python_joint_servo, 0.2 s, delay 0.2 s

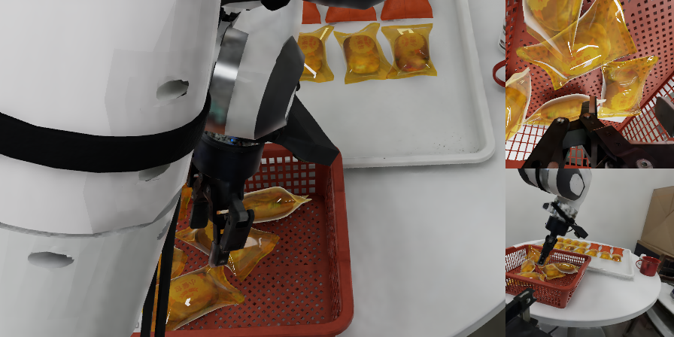R joints -38 32 32 -138 -9 147 -122, 399 35 91, -29 24 -93, -82 -56 11, 63. Camera -97 -209 855, 61 21 -76, 19 -97 -12
arm.servo_j([-0.659, 0.553, 0.555, -2.413, -0.155, 2.564, -2.128])
arm.gripper.move(0.063)

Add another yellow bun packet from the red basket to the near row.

arm.servo_j([-0.653, 0.539, 0.546, -2.438, -0.161, 2.578, -2.122])
